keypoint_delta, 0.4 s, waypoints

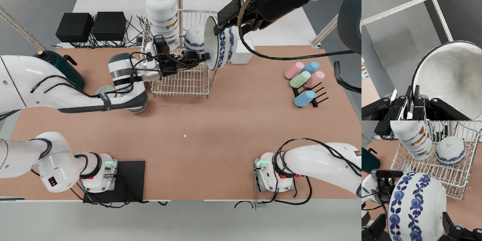R 126 281 368, -43 83 36, 89 32 33, 89. L 88 404 404, 98 -19 9, -14 -90 -41, 8. Camera 936, -1 93 36, 100 2 0

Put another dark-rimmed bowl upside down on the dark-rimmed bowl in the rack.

R502500497496499500504502503 L500500500501508504499492497
